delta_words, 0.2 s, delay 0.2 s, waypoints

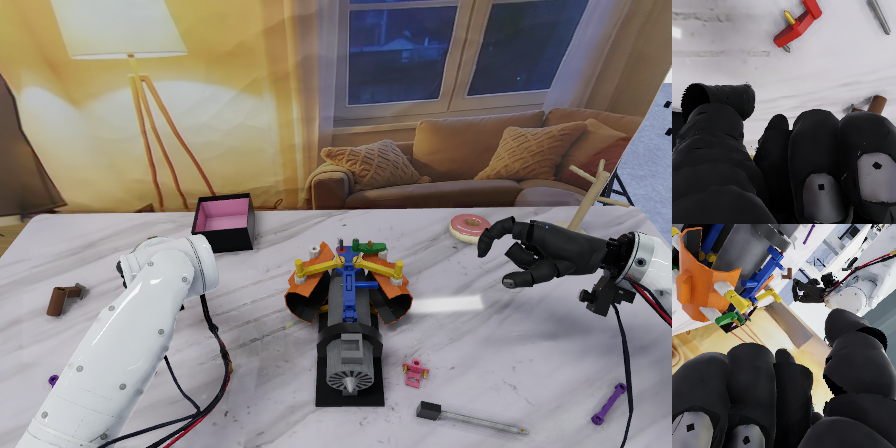R 223 440 355, -86 39 -33, 32 -8 -94, 42, tips -62 -105 192, -51 -158 205, -50 -116 104, -25 -109 113, -14 -106 108. L -314 568 433, 6 96 26, -91 -6 42, 22, tips -18 122 206, -7 140 205, -23 116 122, -2 109 119, 11 106 111. Camera 703, -1 70 71, 100 2 0

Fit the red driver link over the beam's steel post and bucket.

R right 0 tipaway 0 open 3t501499500i501501500r500500500 L left 27 down 45 near 6 ccw 6 tipright 3 open 3t500500500i500500500
